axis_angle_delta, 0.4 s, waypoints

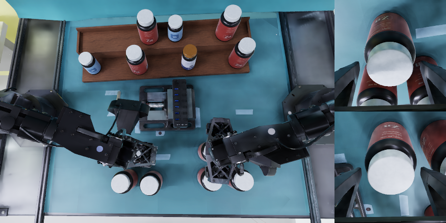R -121 -109 114, 0 -1 -100, -100 9 0, 65. L -123 121 113, 0 2 -100, -14 -99 -2, 66. Camera -133 4 676, 22 3 -97, -1 -100 -3

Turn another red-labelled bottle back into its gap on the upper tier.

right position: 0.0 0.0 0.0; rotation: -0.01 0.01 -1.00 0.5; gripper: 3.5
left position: 0.0 0.0 0.0; rotation: 0.54 0.59 -0.60 0.1; gripper: 3.5
